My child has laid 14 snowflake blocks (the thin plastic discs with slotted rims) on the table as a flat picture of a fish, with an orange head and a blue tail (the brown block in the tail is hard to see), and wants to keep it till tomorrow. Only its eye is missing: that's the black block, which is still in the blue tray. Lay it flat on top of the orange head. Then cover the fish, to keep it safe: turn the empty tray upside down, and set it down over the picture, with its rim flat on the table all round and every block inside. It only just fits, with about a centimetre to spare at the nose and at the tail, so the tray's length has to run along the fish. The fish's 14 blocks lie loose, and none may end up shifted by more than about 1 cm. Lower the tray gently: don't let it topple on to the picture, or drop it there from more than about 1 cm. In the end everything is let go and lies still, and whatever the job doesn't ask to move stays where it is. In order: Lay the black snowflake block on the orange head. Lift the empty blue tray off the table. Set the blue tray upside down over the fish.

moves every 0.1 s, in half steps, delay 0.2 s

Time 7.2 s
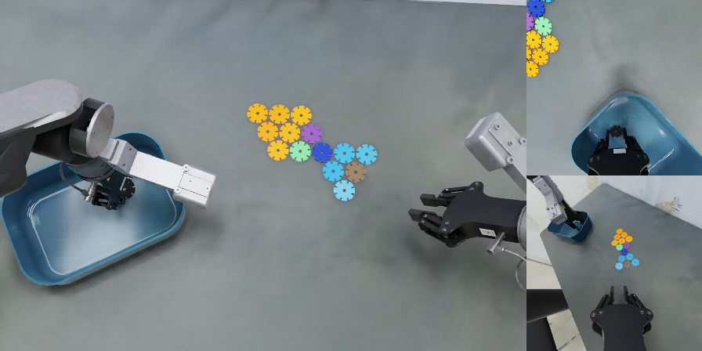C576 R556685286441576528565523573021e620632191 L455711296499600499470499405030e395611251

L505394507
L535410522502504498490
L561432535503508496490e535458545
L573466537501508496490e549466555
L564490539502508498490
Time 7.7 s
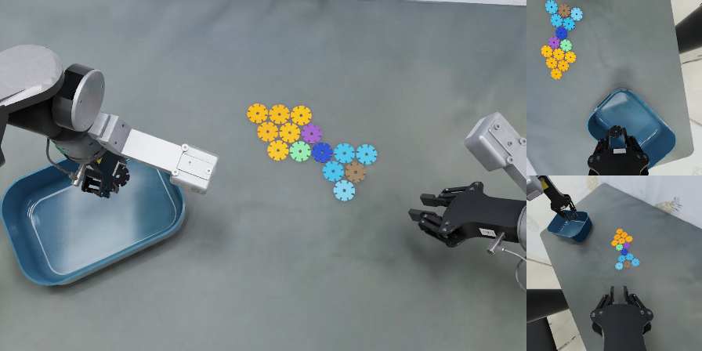C576 R556685286441576528565523573021e620632191 L461691298501600498468499405030e396605253

L562504531500508498490
L564506529498508498490
L568506530498508498490e562488543
L566504528498506498490e562484539
L561504533502508500490
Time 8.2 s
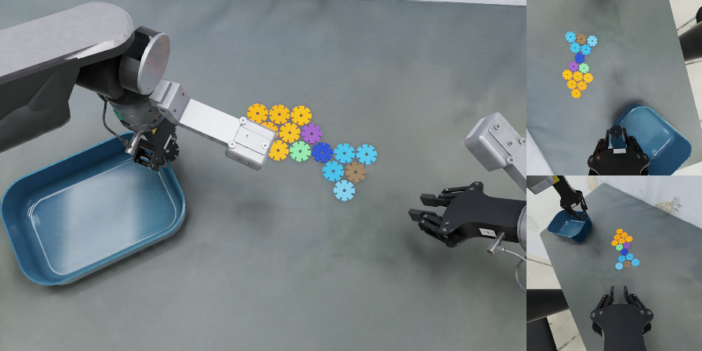C576 R556685286441576528565523573021e620632191 L478691306503600497462499408030e409602264

L565504533500508498490
L566506528498508498490
L564508527498506498490e567494526
L566510528499506496490e571494522
L559508532502506498490
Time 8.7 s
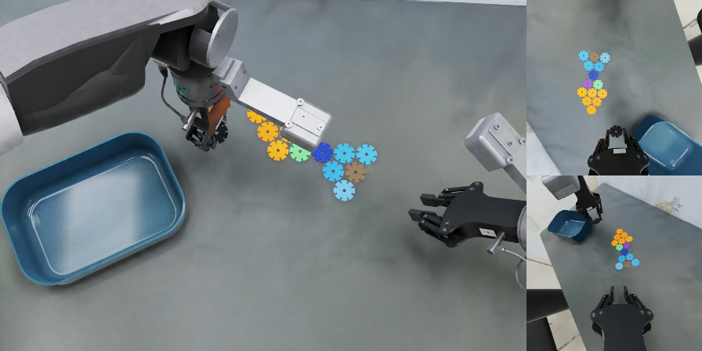C576 R556685286441576528565523573021e620632191 L494693314505600496456499410030e426602272

L556522528500504500490
L553538521500504500490
L546540518498504500490
L529526511
L517524507
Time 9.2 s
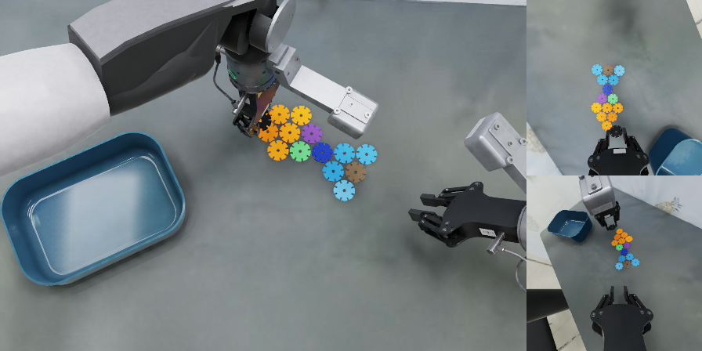C576 R556685286441576528565523573021e620632191 L507700320506600496451500413030e441605275

L511528506e526506500
L511530504e525506498
L507522505
L508518503
L508514503
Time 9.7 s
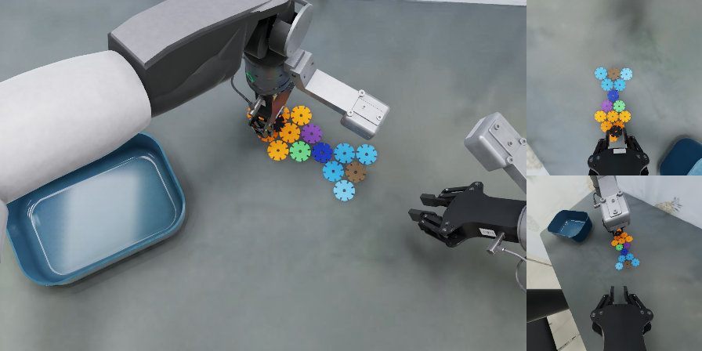C576 R556685286441576528565523573021e620632191 L511707322505600496451499413030e450609275

L506512503
L506512503
L506512503
L506512503
L504508501
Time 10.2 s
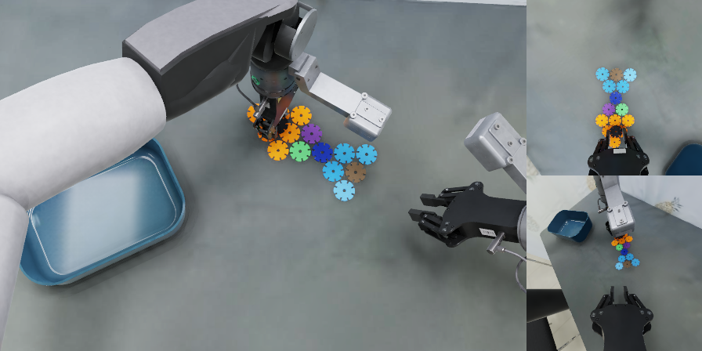C576 R556685286441576528565523573021e620632191 L512710323505600496451499413030e452611274

hold
hold
hold
hold
L502498502502500498514
L502498502502500498511
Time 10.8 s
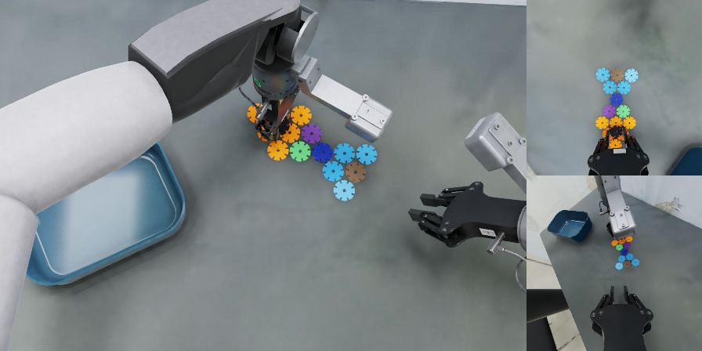C576 R556685286441576528565523573021e620632191 L513711323506600496451499413031e453612274

L498498500500500500508
hold
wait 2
L490472498500498498500
L481444495
L466414494499496494500
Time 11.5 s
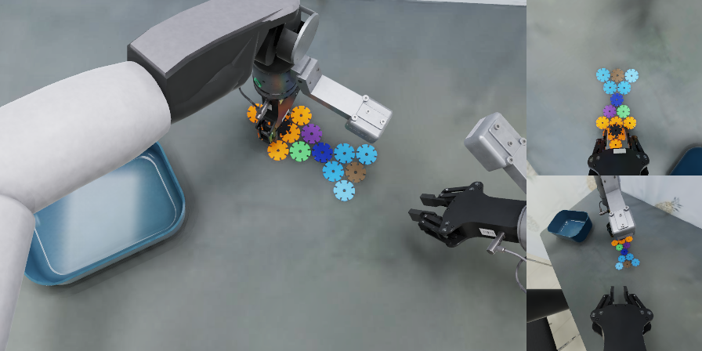C576 R556685286441576528565523573021e620632191 L512709322506600496451500413041e449610274

L459398489499492492500
L436412485498484486500
L419432478497482479500
L412464479497480481500
L424486479499480482500
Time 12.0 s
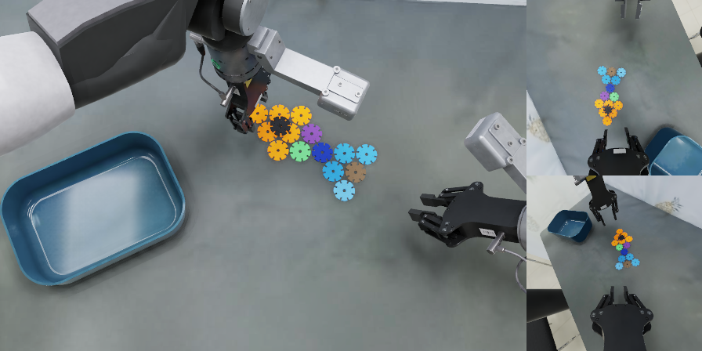C576 R556685286441576528565523573021e620632191 L499689319516599496461503408041e428600272

L433498476497482483500
L429502476497482483500
L431500478497480481500
L431502478497480483500
L431502478497482483500
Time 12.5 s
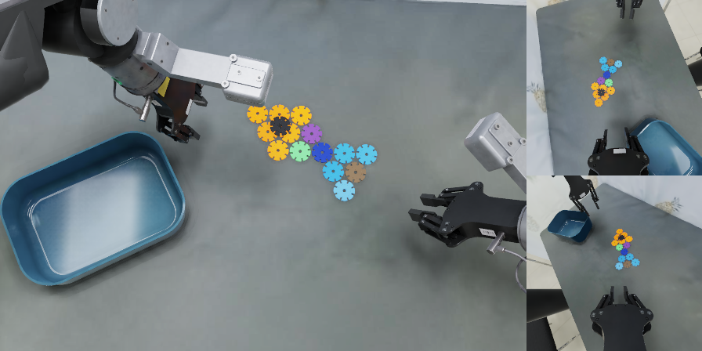C576 R556685286441576528565523573021e620632191 L479687314534594500480507402041e402600258

L431500478497482481500
L430502480497480483500
L431502478497478481500
L431504478497478481500
L436506481497482483500
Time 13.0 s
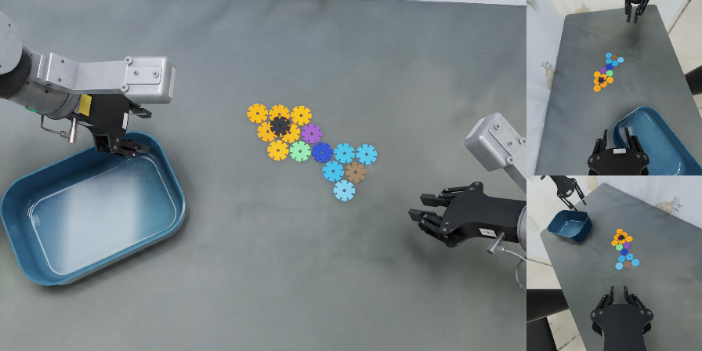C576 R556685286441576528565523573021e620632191 L463686310547588504496507400041e388602243

L440506482497480481500e468512436
L434506483498474477500
L452508486496482485500
L454512486496482485500
L454508486497476479500
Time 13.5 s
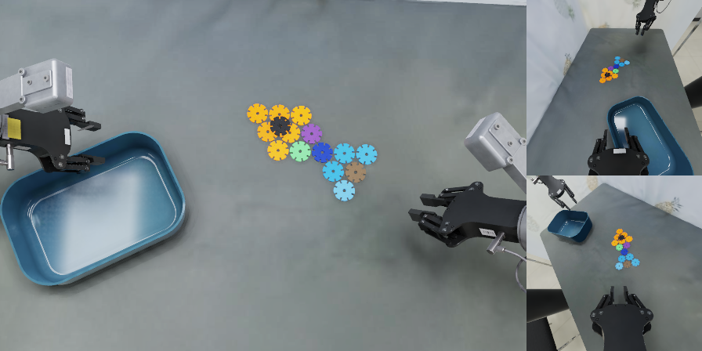C576 R556685286441576528565523573021e620632191 L448687306559580512515504401041e380603228

L453514488496482487500
L464514488496484487500
L467510488497482483500
L460514487496482487500
L477510490497490493500
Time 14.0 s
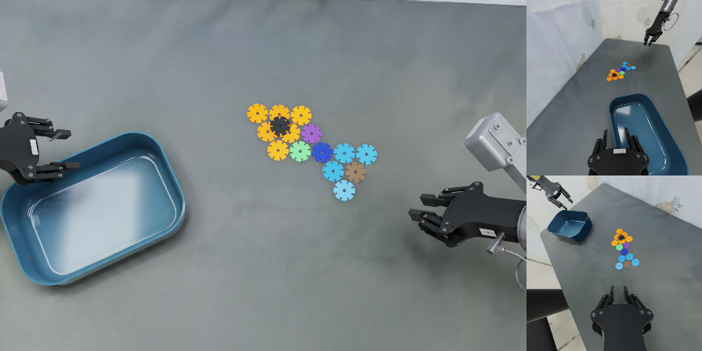C576 R556685286441576528565523573021e620632191 L438688304569569522532498405041e378603220

L481508493497492493500
L483506495499490492500
L479510492499490494500
L483508491497492493500
L485506493497494493500
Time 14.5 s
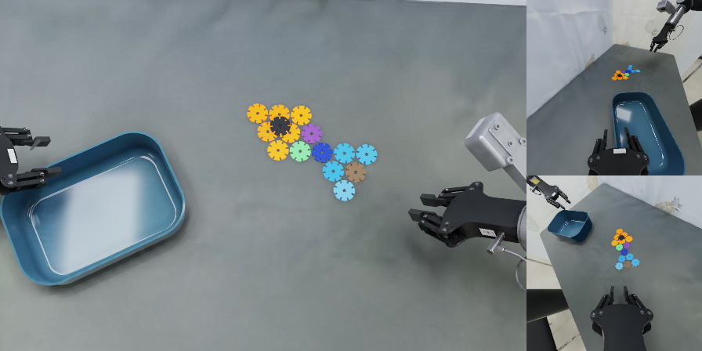C576 R556685286441576528565523573021e620632191 L434689303571565527539496408041e377603217

L485506493499494494500
L485506493499494496500
L487508494499494496500
L494504497
L496504497
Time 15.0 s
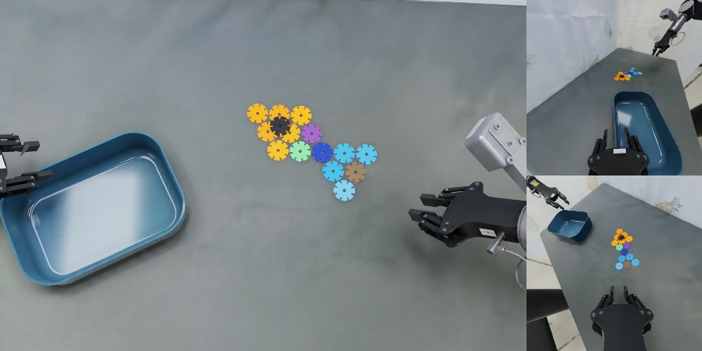C576 R556685286441576528565523573021e620632191 L431690302573561530543493410041e377603215

hold
hold
L498518498
L501532496498502500500
L503526496
L504520499
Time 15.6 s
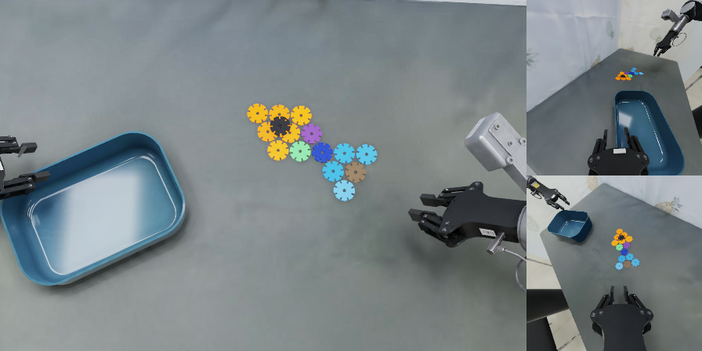C576 R556685286441576528565523573021e620632191 L430693302573561530543492410041e377603216

L502520498
L503520496
L502518498
L502516498
L502514498500502500500
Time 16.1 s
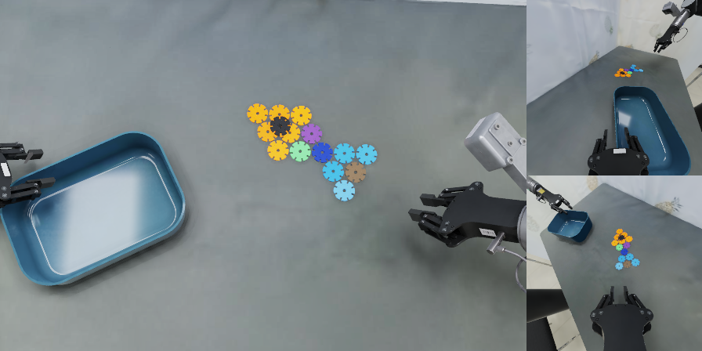C576 R556685286441576528565523573021e620632191 L430698301573561529543492410041e378605219

L502514498
L504514499
L502510498
L502504498
hold
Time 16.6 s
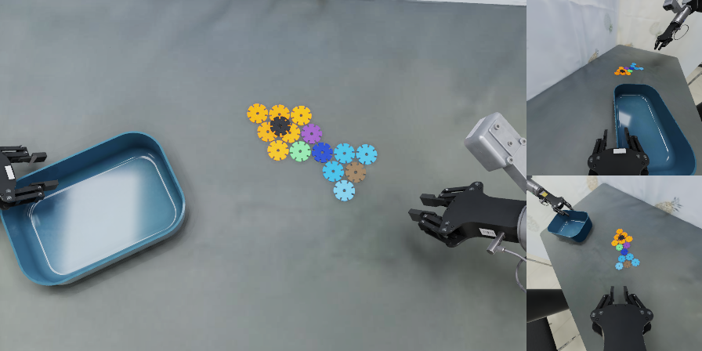C576 R556685286441576528565523573021e620632191 L430700301574561529542492410041e378606220

hold
hold
L502500498500502500460
L502500500500502500460
L502500500500500500474
L500500500500500500494
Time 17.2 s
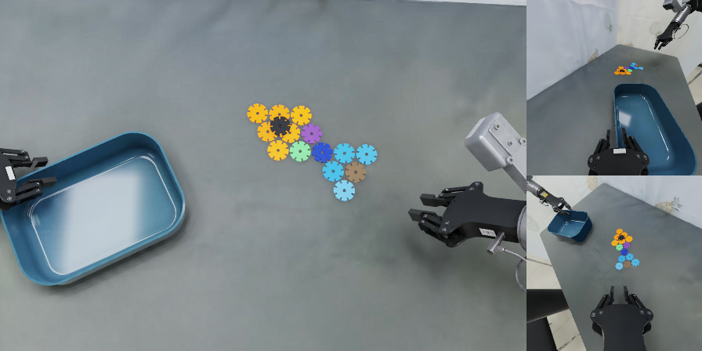C576 R556685286441576528565523573021e620632191 L431701301574561528542492409007e378606220

hold
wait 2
L500476500506502503499
L502452500513504506499
L505434505525504508499
L510432504533508512499
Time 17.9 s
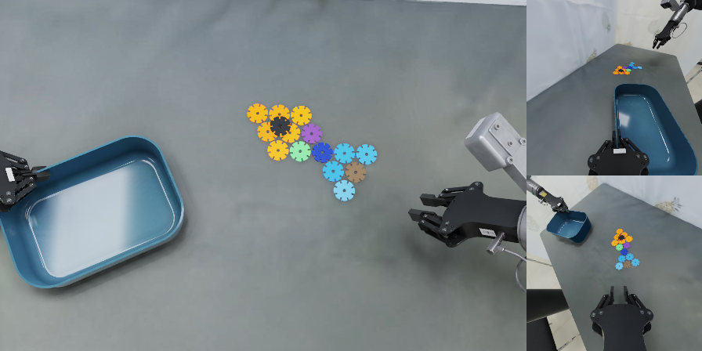C576 R556685286441576528565523573021e620632191 L431695301572562531540499408003e377604216

L513438498534508512499
L513444498534508512499
L511452494534510512499
L514454492535508510499
L514458490533508510499
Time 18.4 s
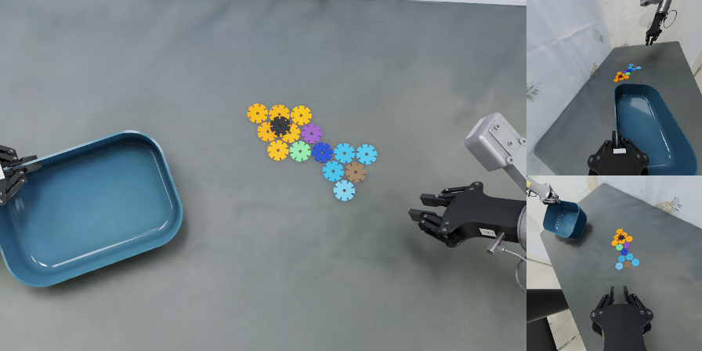C576 R556685286441576528565523573021e620632191 L433683300568560543531529410003e376598206

L515460486533510510499
L515464484535508508499
L516468480533508508499
L519474475531508507499
L518474477534508506499
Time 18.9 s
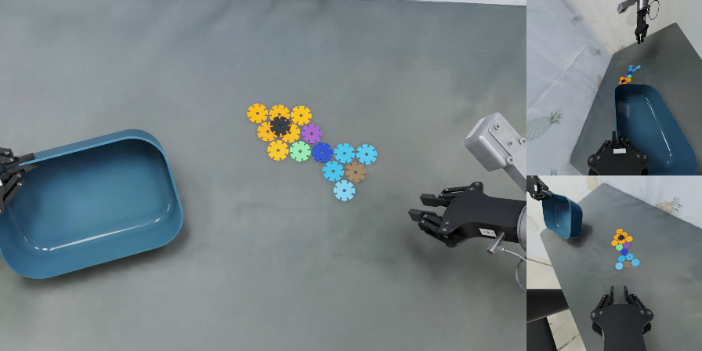C576 R556685286441576528565523573021e620632191 L436674297566551555520559422003e376594198

L521478473534510506499
L523482471534508506499
L528484468534508506499
L530488465534508506499e499490504
L539492462532508503499e500494512
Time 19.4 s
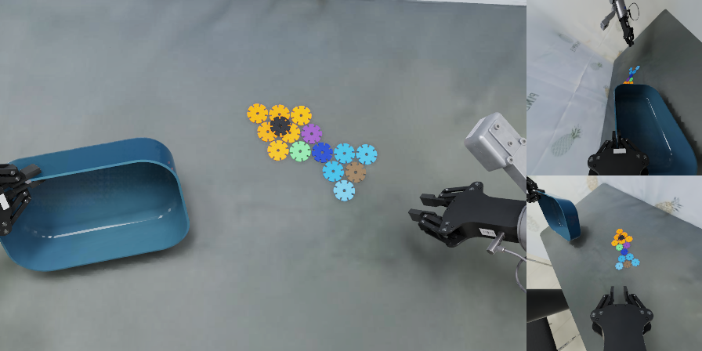C576 R556685286441576528565523573021e620632191 L441668291568536564509582444003e376592194

L548498455532510503499
L559500453528508501499
L563502452524508500499
L558500457520508499499
L557500461516506499499
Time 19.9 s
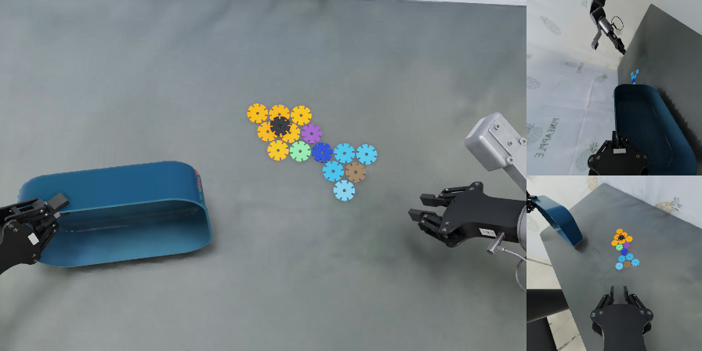C576 R556685286441576528565523573021e620632191 L453667280572520567502595470003e376593197

L561502462514504500499
L559502461511504498499
L545500471507504497499
L534508479504502499499
L529512485
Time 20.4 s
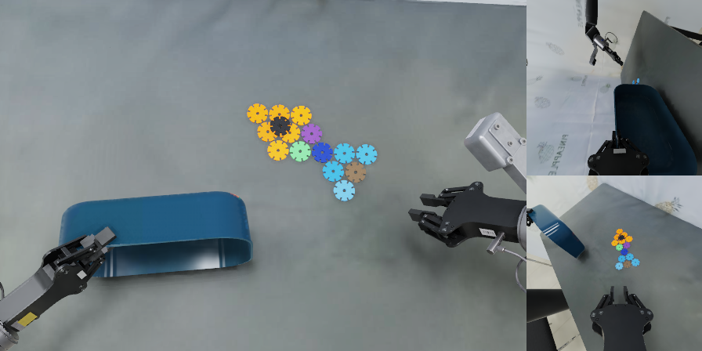C576 R556685286441576528565523573021e620632191 L465668272574512566500598482003e375598203

L527514484502502498499
L520510487
L516510491
L514508492502502498499
L511506494
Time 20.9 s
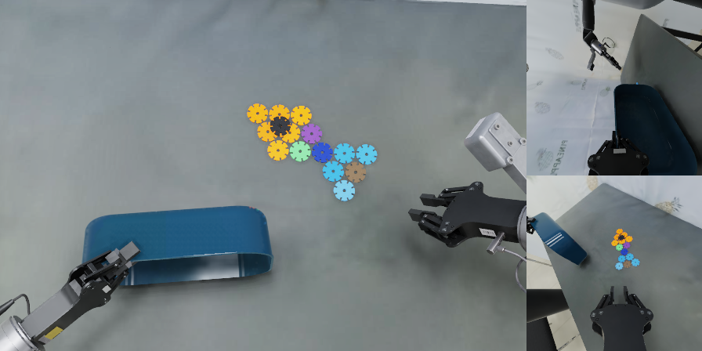C576 R556685286441576528565523573021e620632191 L471671269574511566500599484003e376602208

L511506494
L511506494
L509504493502500500499
L505502497
L505500497
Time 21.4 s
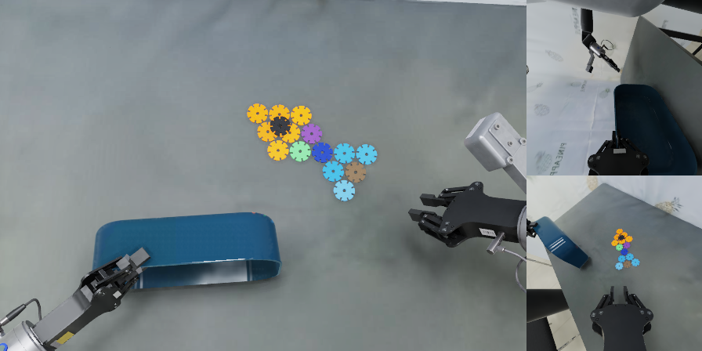C576 R556685286441576528565523573021e620632191 L473673268574510566500599485003e376605211

hold
hold
hold
hold
R496500499498496502500 L500498500500500498522
R490502496496492501500 L500498500500500498522
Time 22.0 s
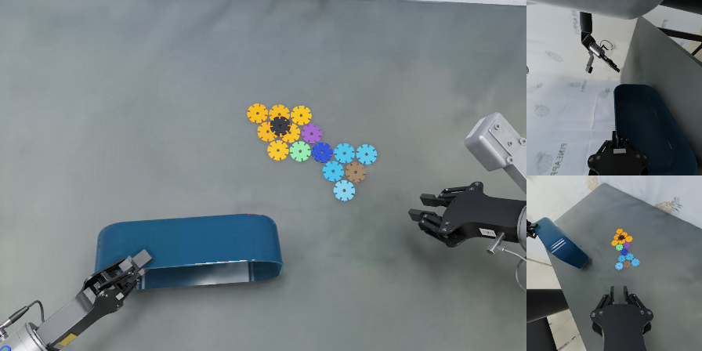C576 R556685286441576528565523573021e620631192 L474673268574510566500599485003e376605211

R484502497496488501500 L500500500500500500516
R480500497494486501500
R482500497494486501500 L486498473492500501500
R484500499496486501500 L475496447484500501500
R489500502498492500500 L478500460487498502500
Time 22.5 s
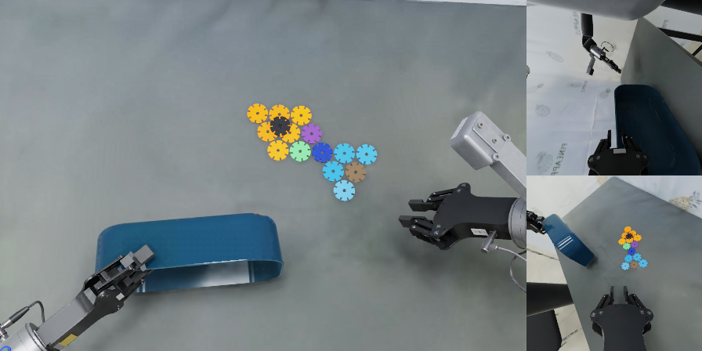C576 R552686283437576516555529578021e621630198 L472672264575512565500598482023e376602208

R489498502498492500500 L471504469479498503500
R485500495494488501500 L458506460467498504500
R482502497494486501500 L447506475462496506500
R480500499496486501500 L448508493464496506500
R478500498496484501500 L451506502466498506500
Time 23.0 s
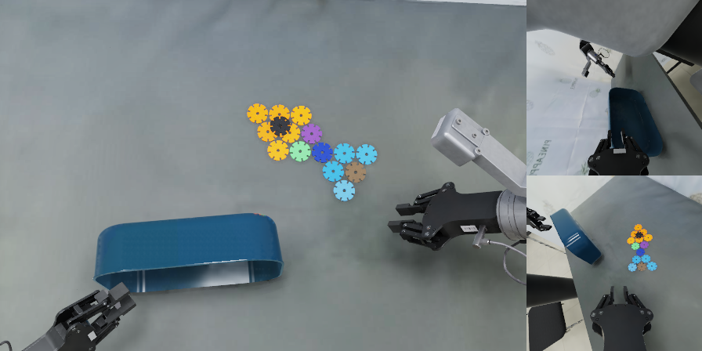C576 R548686282436577506548533582021e621630204 L464675255574529561498591459023e376591197

R478500498493484503500 L451508502464498506500
R478498500493486503500e498494538 L455508504467498504500
R480498501496486501500e500490538 L461508505467498504500e510466490
R484500499496486499500 L466510508464498506500e506472501
R480500499496486501500 L471512505464500506500
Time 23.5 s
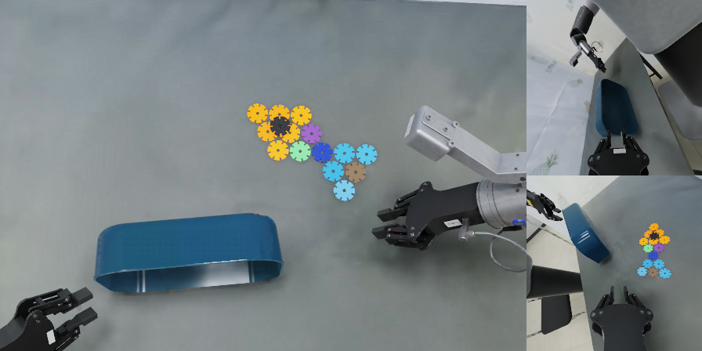C576 R543687280435576493536539585021e620631212 L453678255571551548496572430023e379580187

R476500498495484503500 L476512510466500506500
R478500498493484503500e495490542 L480512513464498506500
R478500498494486501500e495484544 L485512514464498506500
R484502501496486499500 L487512516467500504500
R478500498496484501500 L491512519467500504500
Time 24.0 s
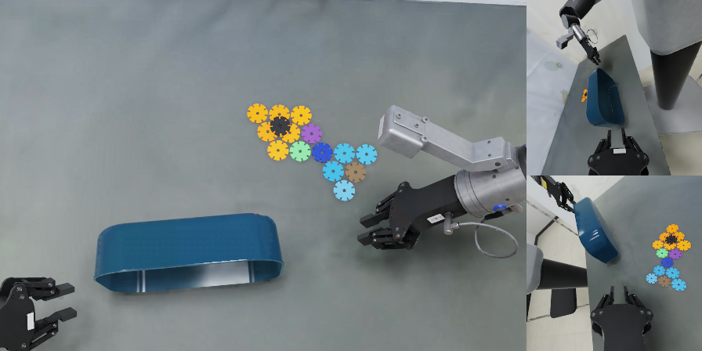C576 R538688278436574480524545586021e618631221 L448682256568568528495542409023e379579189

R476502498495484503500 L493512519465500504500
R474502498495486503500e489486543 L497512520465500504500
R476502498494486501500e488480545 L496512524467498504500
R482504499494484499500 L498512524467498504500
R476502500496484501500 L500512524465500504500
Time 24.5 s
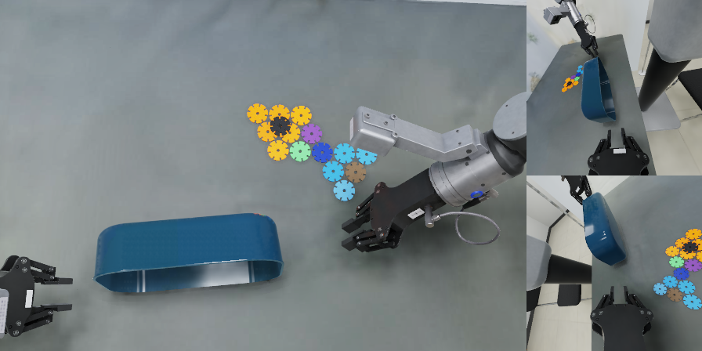C576 R533689276438571467511550586021e614630230 L446686258565576503495508400023e377588197

R472504497496486501500 L504512525465500504500
R474504498494484501500 L504512527465498502500
R474506498494484501500e477470553 L505512527465498502500
R476508500496484501500 L505512527465498504500
R475508502496486499500 L508510526467498503500
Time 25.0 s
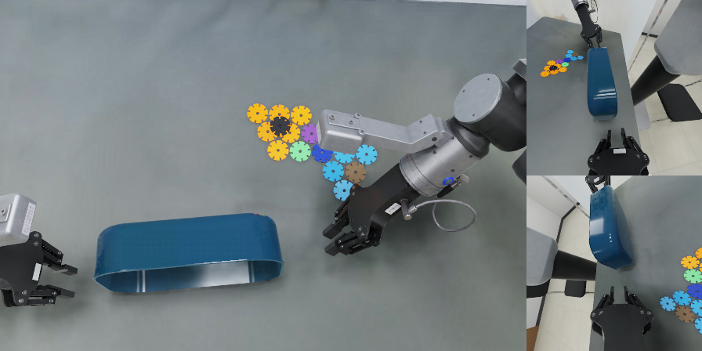C576 R526691274442568454499555583021e610627241 L445690262561575476496473404023e376601210

R474508500494488499500 L506510525473498504500
R480504501496490501500 L505508521479498503500
R486504502498492500500 L504506515484498501500
R487504502500494500500 L500504510486498502500
R486504500498494502500 L498504510487500502500
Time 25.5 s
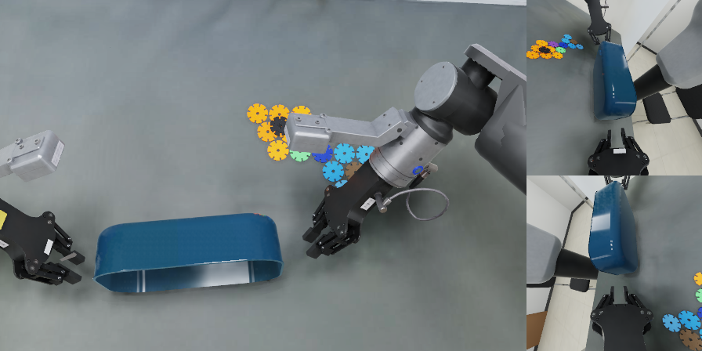C576 R521693274447566446491558581021e603622250 L447693265561569460498450413023e380610224

R488504500498494502500e481478525 L498504512489502502500
R490504500498494500500e481476525 L498504512489500504500
R491504503 L498502510489500504500
R493502503 L499502506
R497500504 L497500506
